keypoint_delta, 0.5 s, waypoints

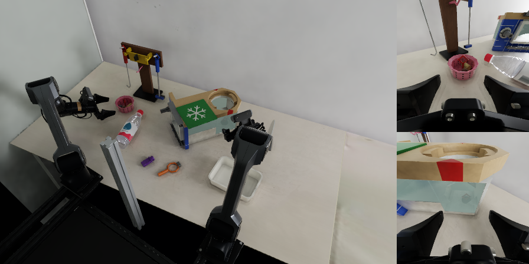R 160 918 836, -37 52 77, 90 -1 44, 99. L -431 947 1004, 83 34 44, 47 0 -88, 97. Camera 993, 0 75 66, 100 0 0

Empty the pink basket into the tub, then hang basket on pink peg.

R500500500496500498504500502 L559528533502500490502502500
